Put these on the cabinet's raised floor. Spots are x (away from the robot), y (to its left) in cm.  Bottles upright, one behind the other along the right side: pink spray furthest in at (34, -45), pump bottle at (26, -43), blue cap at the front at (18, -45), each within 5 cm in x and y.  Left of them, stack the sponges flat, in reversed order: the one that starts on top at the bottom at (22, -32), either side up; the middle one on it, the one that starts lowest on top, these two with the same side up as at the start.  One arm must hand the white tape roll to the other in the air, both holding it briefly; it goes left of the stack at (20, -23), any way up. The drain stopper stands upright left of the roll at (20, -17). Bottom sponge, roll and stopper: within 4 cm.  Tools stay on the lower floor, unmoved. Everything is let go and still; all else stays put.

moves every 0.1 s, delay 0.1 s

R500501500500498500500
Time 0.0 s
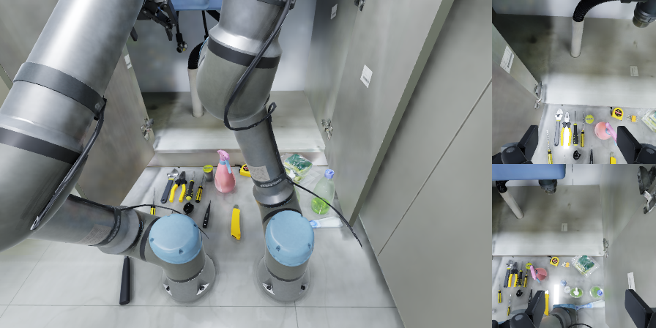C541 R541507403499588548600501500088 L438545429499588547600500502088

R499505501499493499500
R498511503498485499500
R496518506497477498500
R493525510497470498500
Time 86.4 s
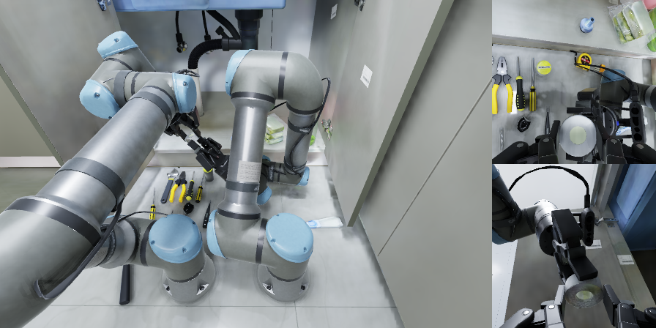C541 R456609411431430517511513599058 L457610411539590521592462494042

R504496499 L498493500
R508491498 L496486500
R518476493 L494475500
R526465490 L493470500
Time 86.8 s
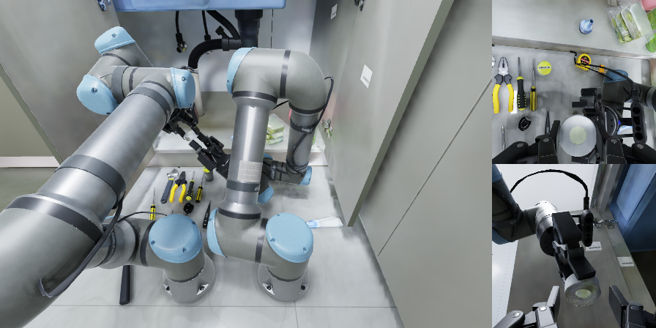C541 R458607410431430517511513599058 L456607411539590520592462494042

R526466485501500500530 L493470500
R519476482500500500530 L493475500
R509489487500500500529 L496486500
R504496494500500500517 L498494500
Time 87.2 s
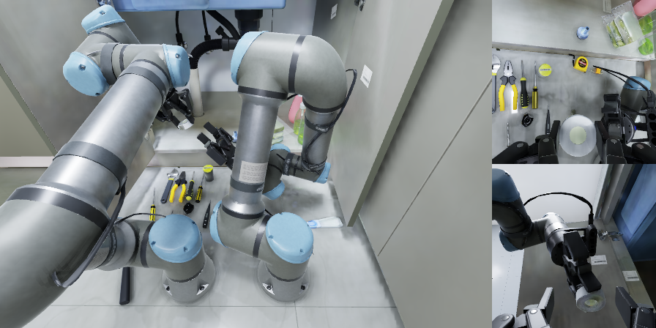C541 R467596404431430517512513598083 L454596411539590521592462494042

R500500499501500500505
hold
hold
hold
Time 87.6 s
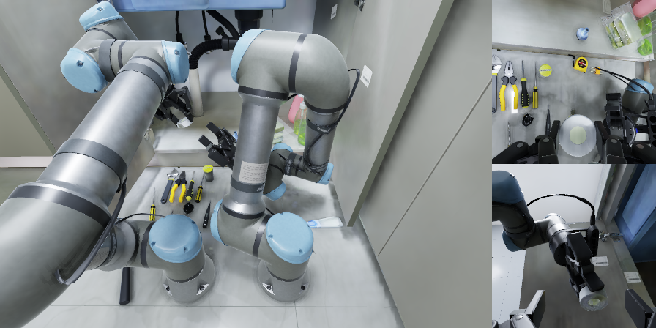C541 R466596404431430517512512599088 L454596411539590520592462494042

hold
L501501504501501500490
L505504515502506501490
L512509530504513503490
L520516544505520505490
L527522556508525505490
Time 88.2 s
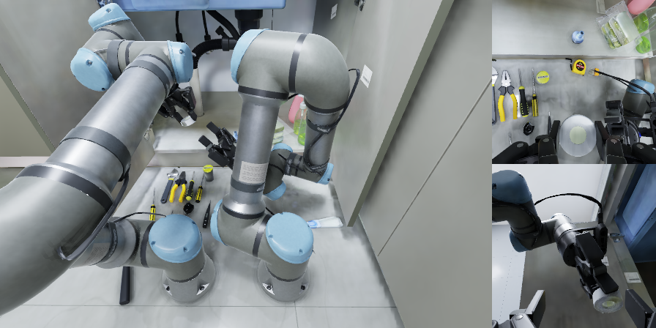C541 R467596404431430517512512599088 L456598418539590519592464483042

L534530564509530506490
L541539568510533506490
L548546568510535507490
L553553564510536506490
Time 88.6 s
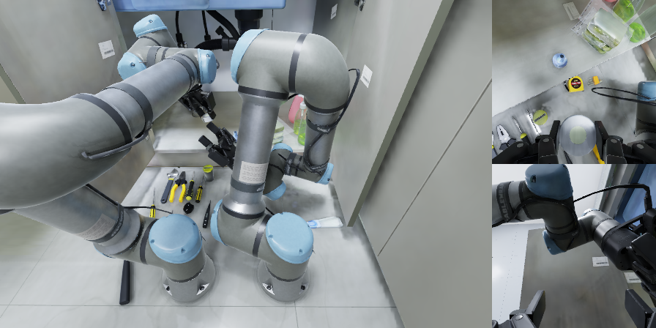C541 R467596404431430517512512599088 L469610441539591515580475446042

L556558559511537506490
L556561551510535506490
L554561543510533505490
L549557533508529505490
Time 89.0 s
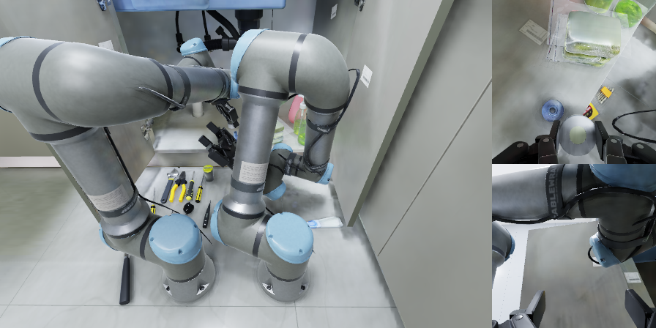C541 R467596404431430517512512599088 L489631461537592510549489413042

L542551524507525503490
L532539517505518503490
L520525510504511501490
L509511505502505501490
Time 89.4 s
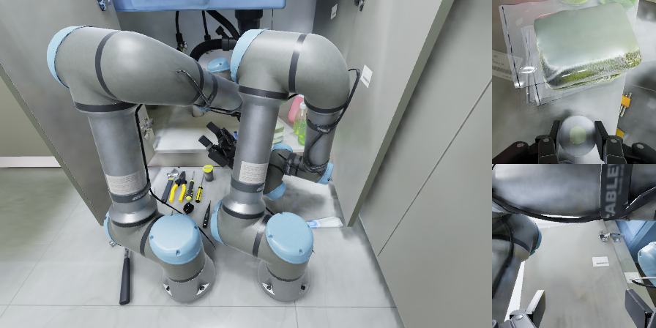C541 R467596404431430517512512599088 L504648470536593506522498402042

L502503501
hold
hold
hold
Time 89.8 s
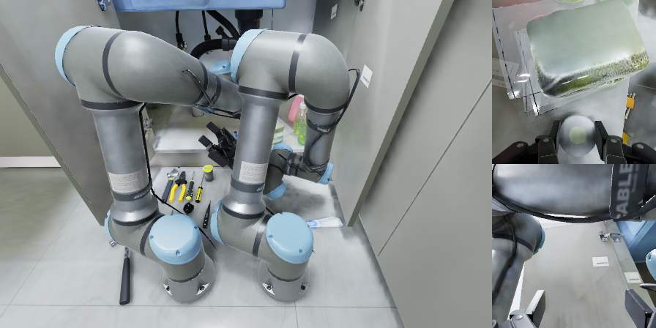C541 R467596404431430517512512599088 L505650470536593506519500402042

L501503500
L501506500
L501508500
L500508499
L500505499500500500514
L500503499500500500512
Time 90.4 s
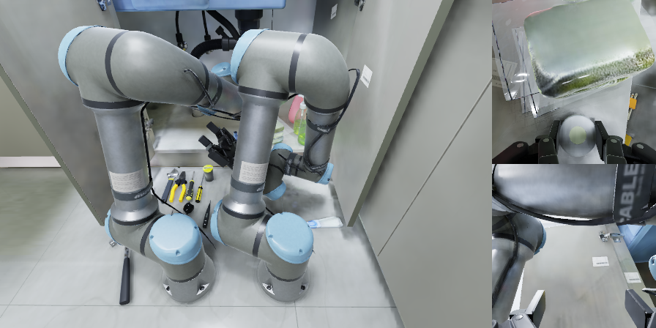C541 R467596404431430517512512599088 L505652471536593507519500402042

L499502500500500500512
L499501500500500500505
L499495500
L500489499
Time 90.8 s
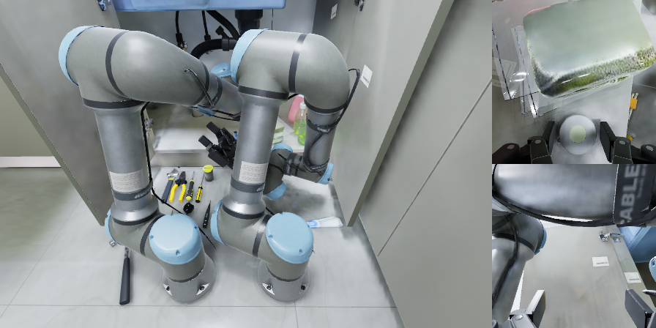C541 R467596404431430517512512599088 L505652471536593507519500402055

L492472497
L484459495
L468454490
L459460487
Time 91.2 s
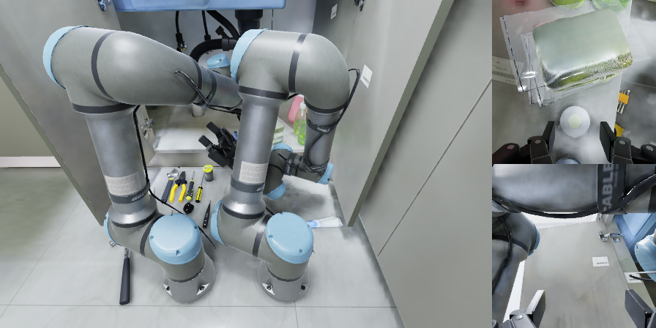C541 R467596404431430517512512599088 L500640469535593506519500402055

L453464485
L453465485
L461469487500500500534
L469475490500500500534
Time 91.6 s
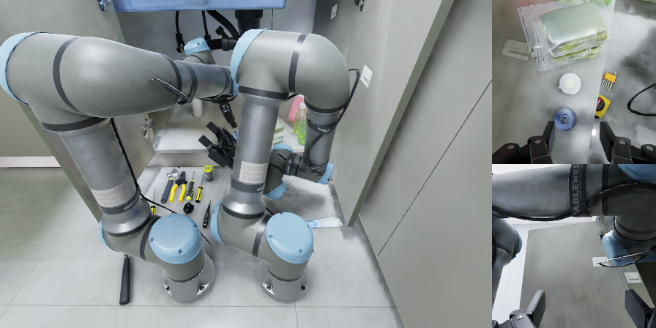C541 R467596404431430517512512599088 L485629464535593506519500402055

L485486495500500500532
L494493498500500500519
L500498500500500500507
hold
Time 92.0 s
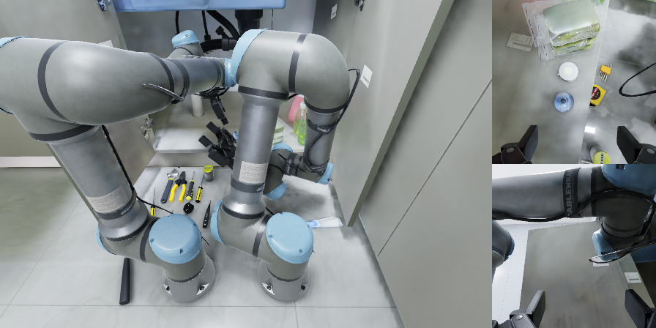C541 R467596404431430517512512599088 L479625462535593506519499402088

hold
hold
hold
hold
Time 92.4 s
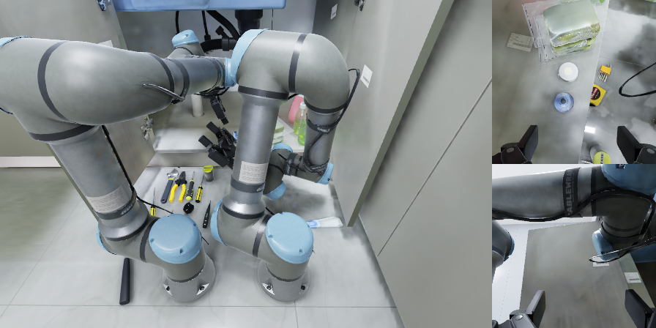C541 R467596404431430517512512599088 L479624462535593506519500402088

hold
hold
hold
hold
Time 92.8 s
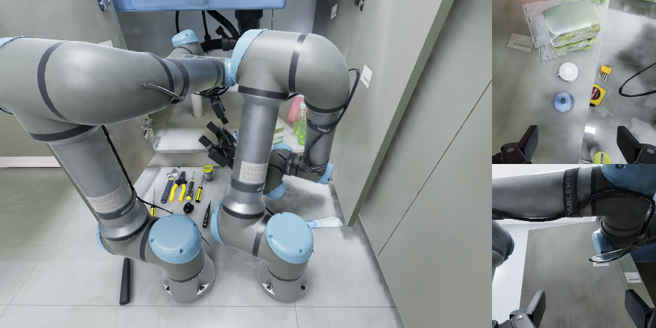C541 R467596404431430517512512599088 L479624462535593506519500402088

hold
hold
hold
hold
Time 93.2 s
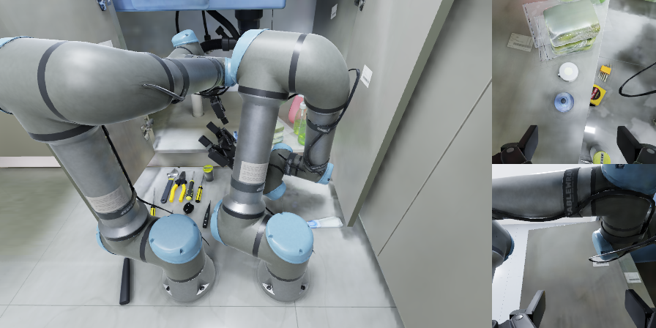C541 R467596404431430517512512599088 L479624462535593506519500402088

done
